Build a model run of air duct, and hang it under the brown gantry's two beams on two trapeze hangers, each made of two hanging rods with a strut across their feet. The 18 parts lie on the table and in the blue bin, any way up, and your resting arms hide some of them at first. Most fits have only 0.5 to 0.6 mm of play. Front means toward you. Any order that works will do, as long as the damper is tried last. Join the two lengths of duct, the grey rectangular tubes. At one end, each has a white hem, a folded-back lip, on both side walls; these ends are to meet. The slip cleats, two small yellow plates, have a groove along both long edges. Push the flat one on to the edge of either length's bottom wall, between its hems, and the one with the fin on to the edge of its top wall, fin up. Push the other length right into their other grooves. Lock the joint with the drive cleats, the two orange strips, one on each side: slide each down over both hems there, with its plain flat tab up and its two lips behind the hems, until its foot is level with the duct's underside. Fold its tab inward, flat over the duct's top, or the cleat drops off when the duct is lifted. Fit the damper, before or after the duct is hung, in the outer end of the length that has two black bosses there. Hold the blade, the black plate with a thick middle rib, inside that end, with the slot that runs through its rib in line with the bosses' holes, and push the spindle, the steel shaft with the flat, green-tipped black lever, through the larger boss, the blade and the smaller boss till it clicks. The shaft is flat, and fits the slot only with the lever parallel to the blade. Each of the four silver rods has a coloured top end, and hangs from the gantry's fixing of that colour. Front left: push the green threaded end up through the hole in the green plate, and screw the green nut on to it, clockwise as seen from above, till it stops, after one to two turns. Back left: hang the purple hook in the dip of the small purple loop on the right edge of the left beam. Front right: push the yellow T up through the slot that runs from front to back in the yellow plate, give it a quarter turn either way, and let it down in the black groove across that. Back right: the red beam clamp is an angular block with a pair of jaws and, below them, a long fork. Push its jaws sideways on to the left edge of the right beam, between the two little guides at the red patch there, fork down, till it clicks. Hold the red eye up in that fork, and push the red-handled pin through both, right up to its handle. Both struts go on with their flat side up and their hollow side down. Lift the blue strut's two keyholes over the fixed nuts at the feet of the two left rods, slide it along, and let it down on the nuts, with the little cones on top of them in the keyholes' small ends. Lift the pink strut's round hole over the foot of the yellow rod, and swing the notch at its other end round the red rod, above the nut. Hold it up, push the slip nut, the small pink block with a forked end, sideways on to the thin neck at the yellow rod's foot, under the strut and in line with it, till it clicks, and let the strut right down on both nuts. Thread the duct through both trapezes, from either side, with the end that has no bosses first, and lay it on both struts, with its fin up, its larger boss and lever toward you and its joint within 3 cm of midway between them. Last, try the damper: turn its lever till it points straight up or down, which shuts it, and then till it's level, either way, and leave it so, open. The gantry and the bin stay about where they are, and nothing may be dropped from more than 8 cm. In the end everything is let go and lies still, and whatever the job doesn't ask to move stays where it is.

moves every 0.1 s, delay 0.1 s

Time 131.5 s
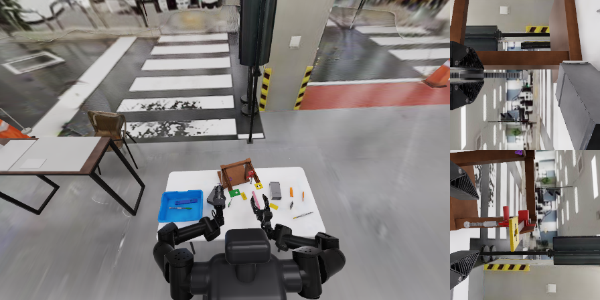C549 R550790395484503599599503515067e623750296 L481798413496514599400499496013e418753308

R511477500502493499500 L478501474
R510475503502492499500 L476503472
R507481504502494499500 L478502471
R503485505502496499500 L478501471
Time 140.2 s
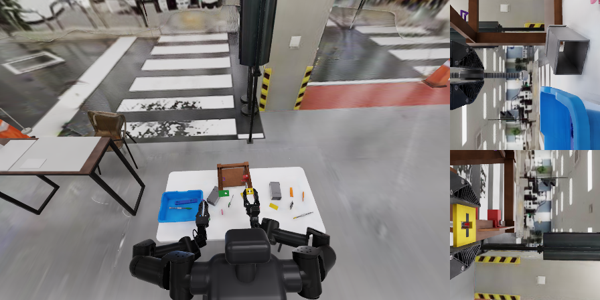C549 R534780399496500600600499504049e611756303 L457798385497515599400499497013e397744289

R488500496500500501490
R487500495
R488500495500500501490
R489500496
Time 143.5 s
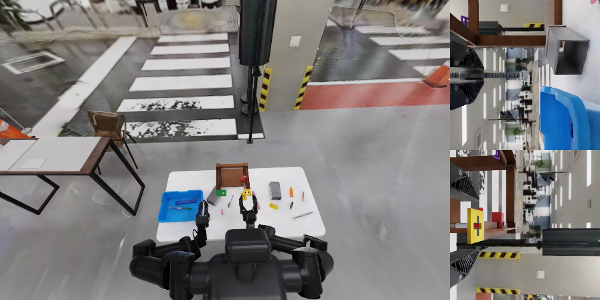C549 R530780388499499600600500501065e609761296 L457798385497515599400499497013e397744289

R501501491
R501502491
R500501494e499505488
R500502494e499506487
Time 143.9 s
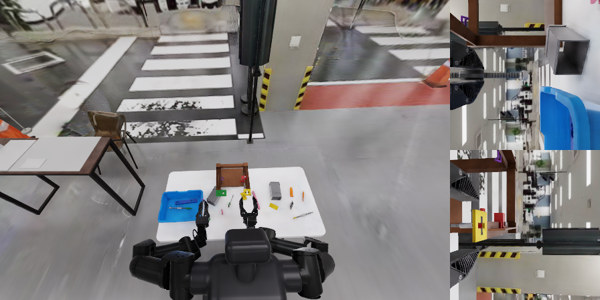C549 R530780385499499600600500501065e610762294 L457798385497515599400499497013e397744289

R502502493
R501501493
R501500496
R500501498
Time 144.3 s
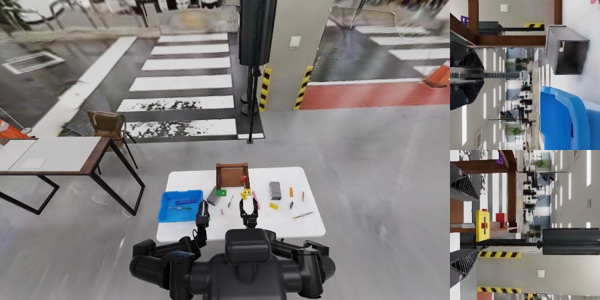C549 R530780383499499600600500501065e610763291 L457798385497515599400499497013e397744289

hold
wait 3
R505502494 L507501503
R509503488500501500500 L514503507500500501490
R514507481499501501500 L524506509500501504490
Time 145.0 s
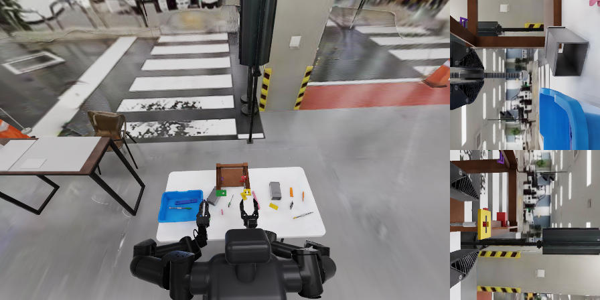C549 R532780382500499600600500500065e611763290 L459799386497515599400499497013e399745290

R518509477499501502500 L530507510501501505490
R518510479e509499474 L529506508501501504490
R518512480e508499472 L529507504501501505490
R523515480499502501500 L531508502501501506490
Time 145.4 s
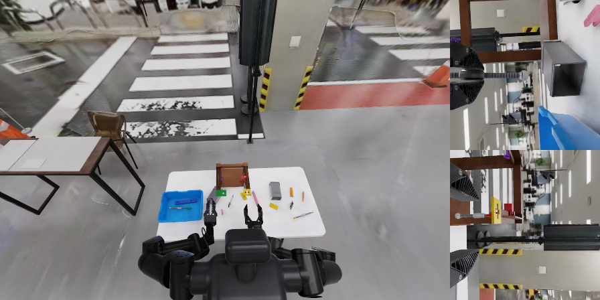C549 R538783374500499600600501500065e615761283 L470802389497514599400493498013e406751294

R525518481 L536508501500502505490
R524521485 L535507501500502506490
R525523487 L536506500501502506490
R524524489e505496483 L536507499501501506490e526516504
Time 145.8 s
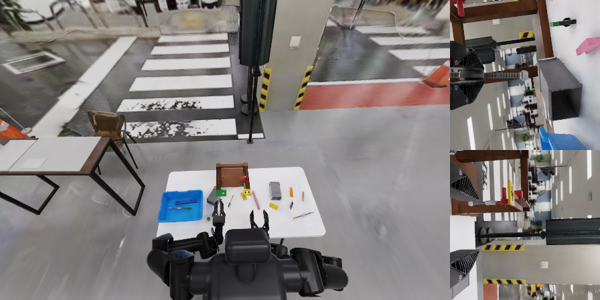C549 R548790367502500600600503498065e619759276 L484805389498513599401485500013e414757299

R515516493e502499486 L521505499500501504490e516511500
R515516497500500499500 L520504500499500503490
R516517500501499499500 L527504502500501505490
R521523499500499498500 L537503503501502504490
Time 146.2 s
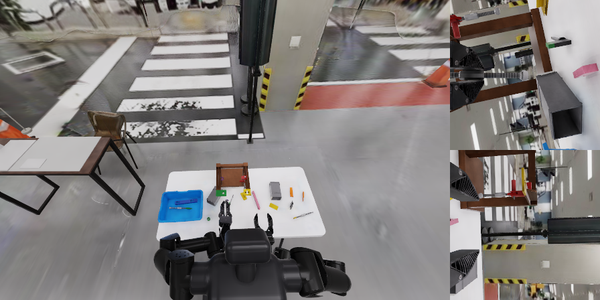C549 R555798364501500600600502499065e620758272 L498807389499514599403478502013e424762301

R517518500 L532501511500501503490
R513515501500499498500 L530499518
R507510502 L521496519
R504505502 L507493524500499498490
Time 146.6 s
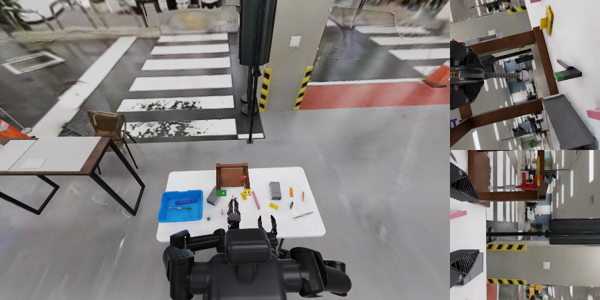C549 R561804364499500600600499501065e620758272 L510807394500514599403476504013e434764306

L498490532499498495490
L496487533500498494490
L491487531500498494490
L485488531499498493490
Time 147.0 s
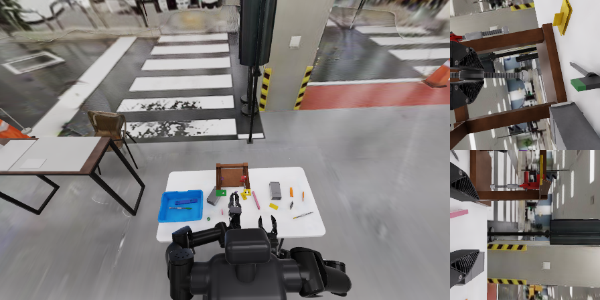C549 R561804365499500600600500501065e620758272 L509804406500515599401483502013e436763309

L480486533500497493490
L485491521501498496490
L487493516500498496490
L487494516499499496490
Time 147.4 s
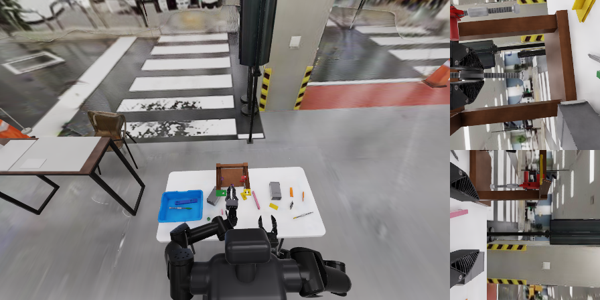C549 R561804365499499600600500501065e620758272 L504800414499516599400491500013e435761311

L485492519500498496490
L487493516500498496490e498500499
L490495512500499497490
L492497508
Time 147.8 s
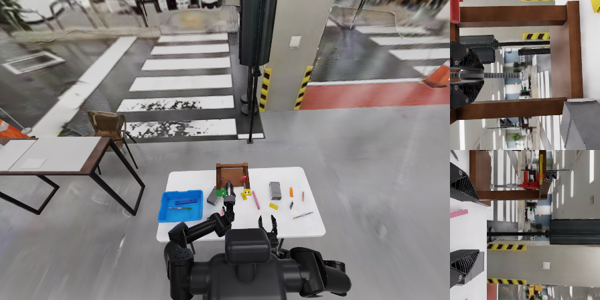C549 R561804365499499600600500501065e620758272 L500797421498516599400497499013e434760311

L493499506500499499490
L493498506
L493497507500499498490
L493496507
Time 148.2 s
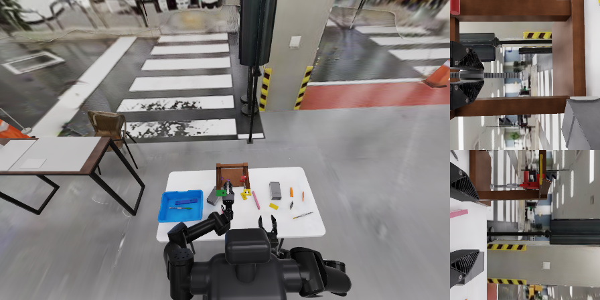C549 R561804365499499600600500501065e620758272 L498797422498516599400499498013e433760311

L493497508500499498490
L494498506
L496498503
L498499501
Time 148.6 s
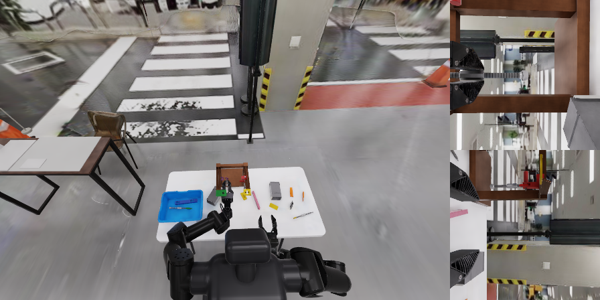C549 R561804365499499600600500501065e620758272 L496796424497516599400500497013e433760311

L498499501
L499499501
L499499501
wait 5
L496499500
L492499500501499500490
L489500500
L490501499500499500490
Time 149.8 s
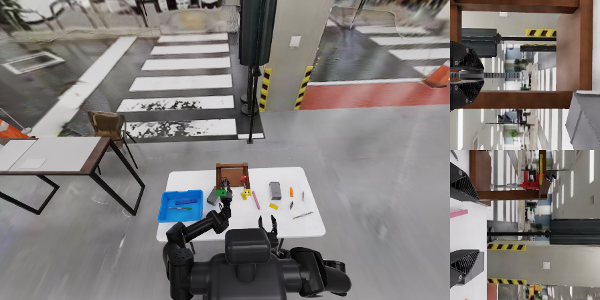C549 R561804365499499600600500501065e620758272 L494796425497515599400501497013e431759311

L490502499
L492501499
L495504499499500500490
L498506499498500500490
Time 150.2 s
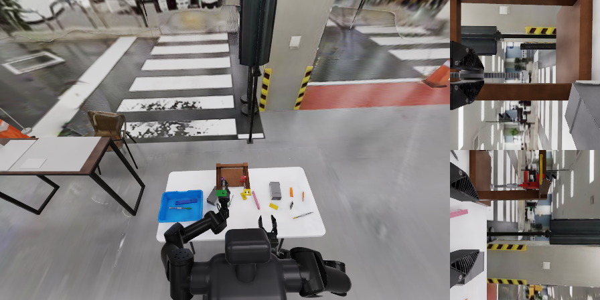C549 R561804365499499600600500501065e620758272 L490796424496515599400500496013e429759310

L501507498497500500490
L501506497497500500490
L500504497496500500490
L499503497495500500490
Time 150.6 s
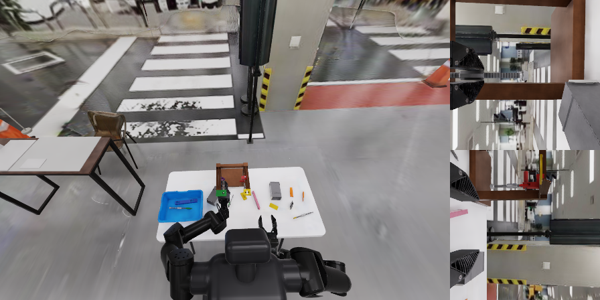C549 R561804365499499600600500501065e620758272 L490798424496520598400501496013e429759310

L500501498496500500490
L500501498
hold
hold
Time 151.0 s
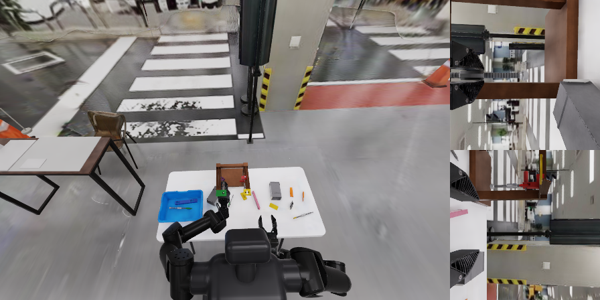C549 R561804365499499600600500501065e620758272 L490799423496524597400501496013e428758310

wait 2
L500501500499500500514
L500501500499500500512
L499500500500500500510
hold
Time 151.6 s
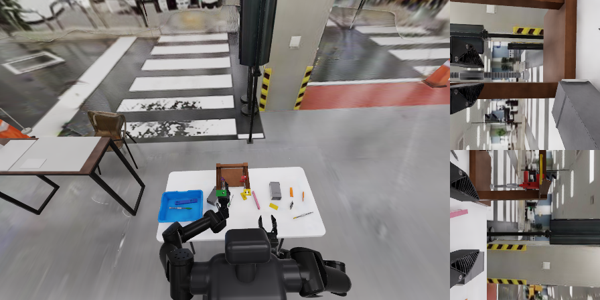C549 R561804365499499600600500501065e620758272 L490799423496525597400501496022e428758310

hold
hold
hold
L501501496
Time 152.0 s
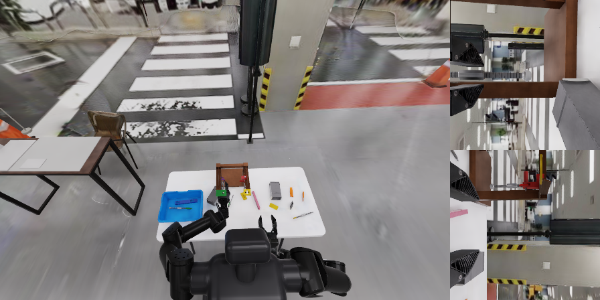C549 R561804365499499600600500501065e620758272 L490799423496524597400501496024e427758310

L501502492
L500504483
L499506477499499500500
L490507472497498498507
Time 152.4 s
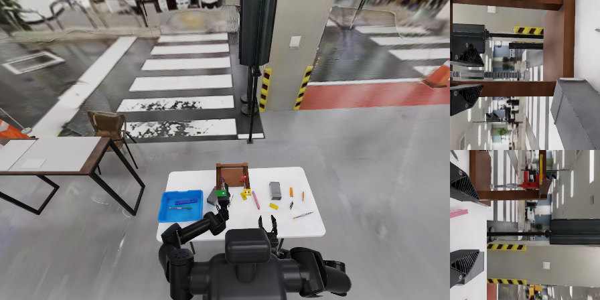C549 R561804365499499600600500501065e620758272 L489800417495525597400500495024e425758307

L482504471497496497507
L473503474496494496506
L472502478495494494500
L470501483495493495500
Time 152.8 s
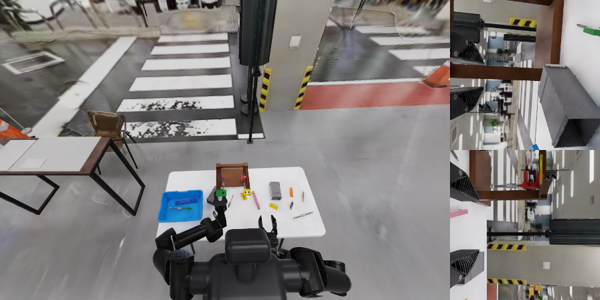C549 R561804365499499600600500501065e620758272 L480801407490530595401506487031e418758301

L470502483494492495500
L469502483494492494500
L468501484495492494500
L468502484494492494500
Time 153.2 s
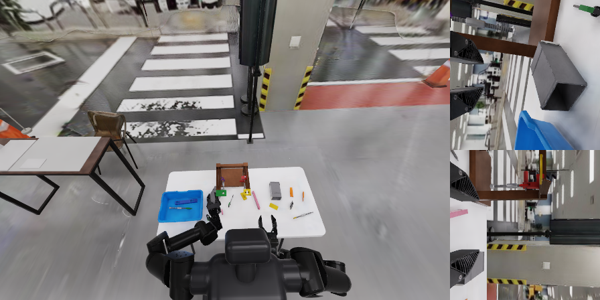C549 R561804365499499600600500501065e620758272 L467802400482539590404512475031e410755296

L468503483494491494500
L469503485494491494500e486494484
L470505485493491493500
L467505486493490493500
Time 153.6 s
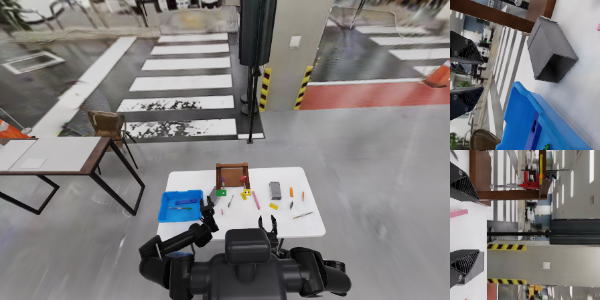C549 R561804365499499600600500501065e620758272 L454804393475549583409518462031e404751291

L471503488495492494500
L471504488494491494500
L468507487492489493500
L475504491495492494500
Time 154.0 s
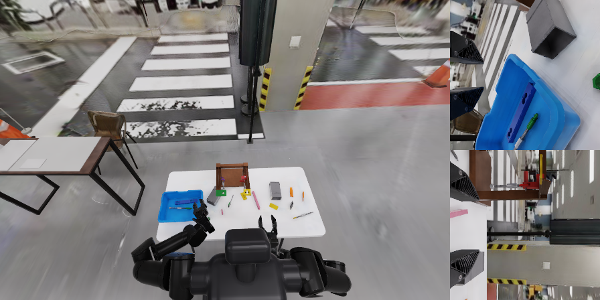C549 R561804365499499600600500501065e620758272 L443806389470558575416521450031e400748287

L474505492495491494500
L470509490492489492500
L477504495495492495500
L478504497495492495500
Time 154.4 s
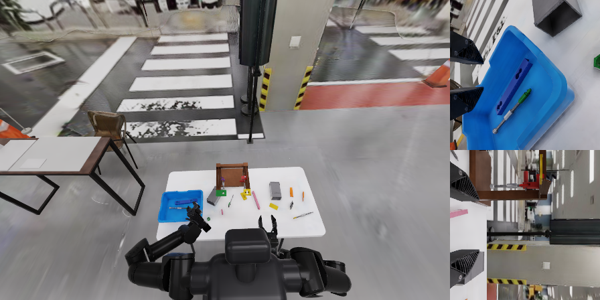C549 R561804365499499600600500501065e620758272 L432809385466568566426524437031e396744285

L474511493491488492500
L467510497491486492500
L469511499492486492500
L471511502492486492500
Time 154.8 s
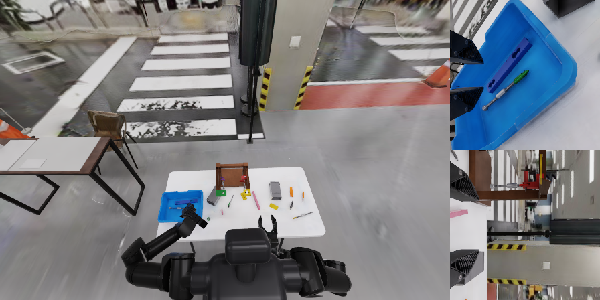C549 R561804365499499600600500501065e620758272 L423813382466579551440523423031e394741285

L472512504491486491500
L476513507491486491500
L478514509491486491500e510510510
L481516510491486491500e513512514
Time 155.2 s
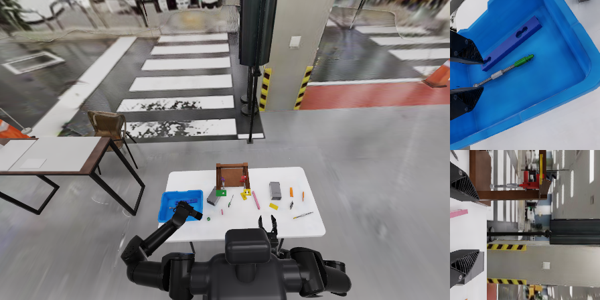C549 R561804365499499600600500501065e620758272 L412820383470590531461518410031e396742289

L481516511491486491500
L484517514491486491500
L487516515492487492500
L491511510495491495500
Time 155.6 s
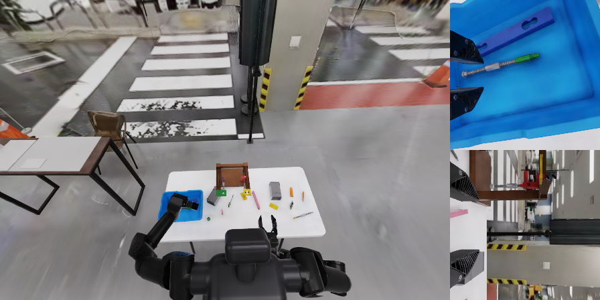C549 R561804365499499600600500501065e620758272 L407826387476596516479511403031e401745295

L494509509496493496500
L498509509496494496500
L498508509496495497500
L498507506496496497500
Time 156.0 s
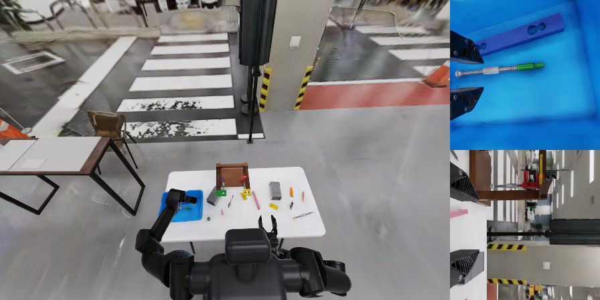C549 R561804365499499600600500501065e620758272 L405830391481598508489506401031e406747302

L499507505497496497500
L500506505498496498500
L501506505498497498500
L501506505498497498500
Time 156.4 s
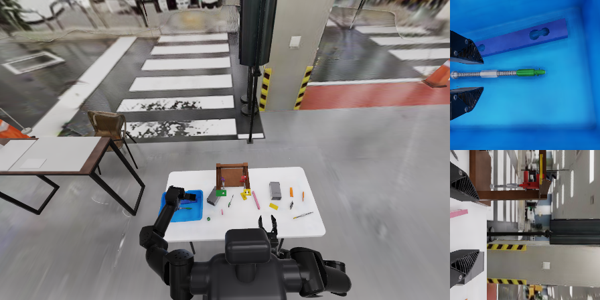C549 R561804365499499600600500501065e620758272 L405832393484599504494503400031e410747307

L500504504498498498500
L501502502
hold
L502501499
